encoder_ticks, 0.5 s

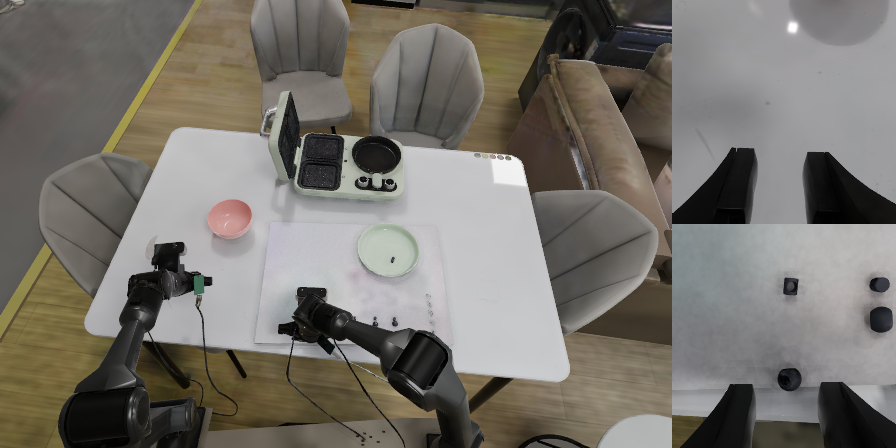R joints 56 114 -78 -7 53 57, 222 31 44, 10 2 -99, 6 -100 -1, 32. L joints 10 73 -43 -5 36 6, 292 347 143, 47 9 -88, 17 -98 -1, 23. Camera -99 -29 1029, 56 3 -83, 9 -100 3
2684,3344,1163,1973,2656,2701,32,2157,2881,1556,1991,2456,2114,23

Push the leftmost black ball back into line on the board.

2684,3378,1172,1965,2623,2705,32,2157,2881,1556,1991,2456,2114,23
